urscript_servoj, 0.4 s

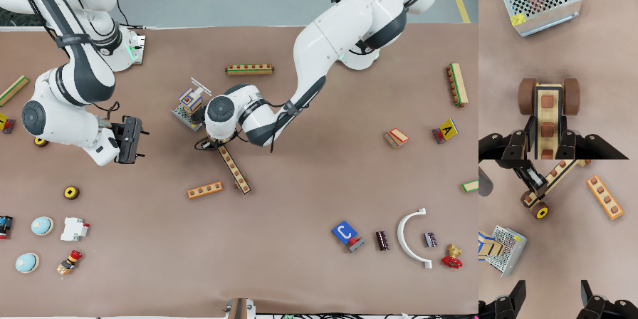R joints -13 12 30 -117 19 119 -70, 497 -291 202, -23 32 -92, 94 -17 -30, 68. L joints -31 52 -28 -78 15 124 91, 437 -60 59, -15 -9 -98, -51 86 0, 31. Camera 861 37 1038, -35 -2 -94, -1 100 -2
servoj([-0.2209, 0.2097, 0.5205, -2.0386, 0.3289, 2.0724, -1.2150]) # right
rq_move(59) # right
servoj([-0.5451, 0.9059, -0.4869, -1.3692, 0.2696, 2.1714, 1.5881]) # left
rq_move(165) # left

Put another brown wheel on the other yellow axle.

servoj([-0.2209, 0.2097, 0.5190, -2.0386, 0.3289, 2.0725, -1.2149]) # right
rq_move(60) # right
servoj([-0.5425, 0.9066, -0.4876, -1.3680, 0.2686, 2.1676, 1.5900]) # left
rq_move(240) # left
